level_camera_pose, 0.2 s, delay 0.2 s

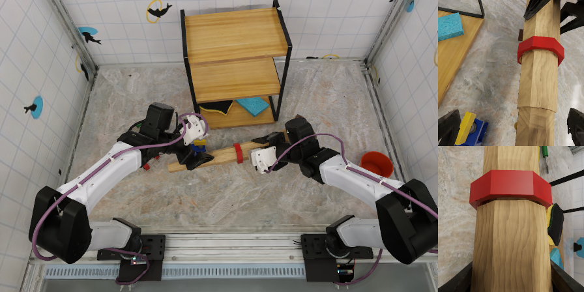R 86 828 453, -68 59 44, -16 -71 69, 53. L -73 783 443, 72 64 27, 36 -1 -93, 90. Camera 951, -3 87 49, 100 4 0
R521707363432559544484429569053 L482696361572564527536499407090

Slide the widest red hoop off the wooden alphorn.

R521707363432559544484430569041 L491694361575560528532504405091
